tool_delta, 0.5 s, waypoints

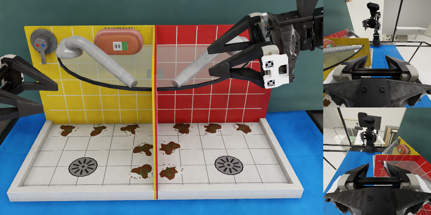R 83 186 449, -96 26 11, 8 -12 99, 62. L -178 225 403, 99 10 -2, -2 -2 -100, 63. Camera 508, 0 52 85, 100 0 0

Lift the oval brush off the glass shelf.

R550634655496445496501
